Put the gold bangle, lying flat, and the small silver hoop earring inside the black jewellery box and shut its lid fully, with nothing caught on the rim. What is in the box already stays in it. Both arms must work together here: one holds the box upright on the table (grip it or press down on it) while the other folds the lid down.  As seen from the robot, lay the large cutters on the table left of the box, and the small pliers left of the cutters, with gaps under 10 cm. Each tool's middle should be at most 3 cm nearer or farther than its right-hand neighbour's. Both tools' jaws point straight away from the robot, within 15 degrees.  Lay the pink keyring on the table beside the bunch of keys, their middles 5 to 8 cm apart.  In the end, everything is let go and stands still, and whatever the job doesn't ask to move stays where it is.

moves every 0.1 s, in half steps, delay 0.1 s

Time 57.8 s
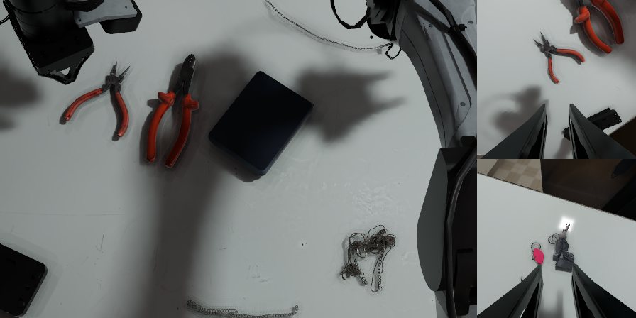C570 R572697361559577523536500407037 L450693351497600493550496413029

L507460512512500493500
L505464510512500493500
L505466510512500493500
L505466510512500493500
L505466510511500493500
L505466510511500493500
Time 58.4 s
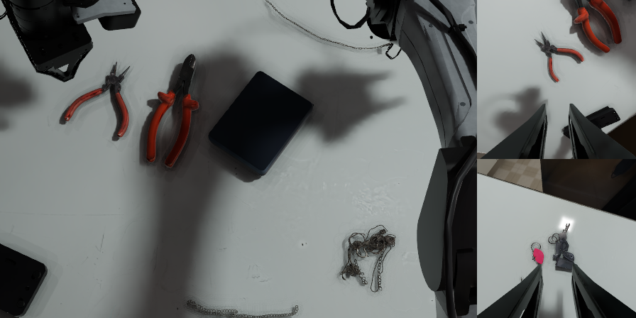C570 R572697361559577523536500407037 L450692352497600494550496413029

L506472508510500495500
L503484505505500497500
L502494501
hold
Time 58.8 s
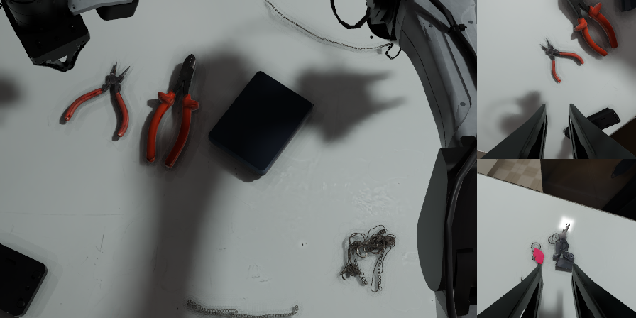C570 R572697361559577523536500407037 L450688353499600498550499413029

hold
hold
hold
hold
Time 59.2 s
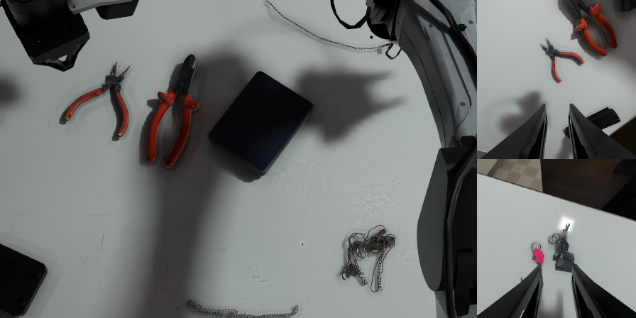C570 R572697361559577523536500407037 L450688353500600498550499413029

hold
hold
hold
hold
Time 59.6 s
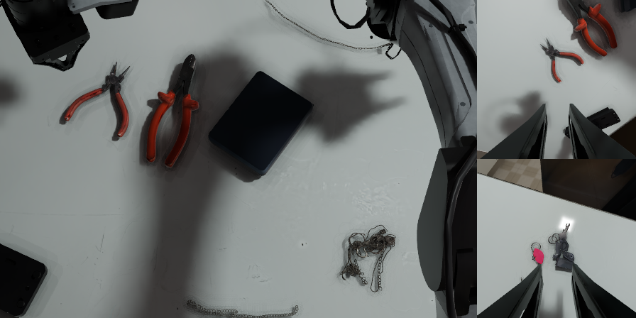C570 R572697361559577523536500407037 L450687353500600498550499413029

hold
hold
hold
hold
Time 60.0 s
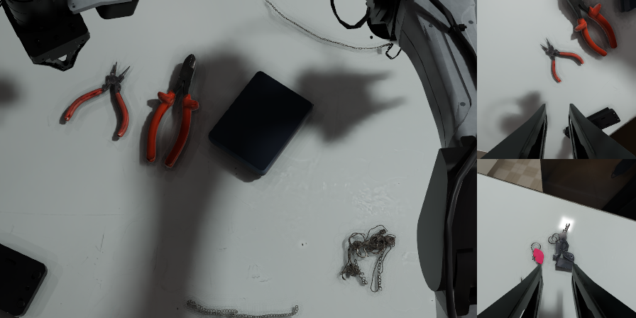C570 R572697361559577523536500407037 L450687353500600498550499413029

done
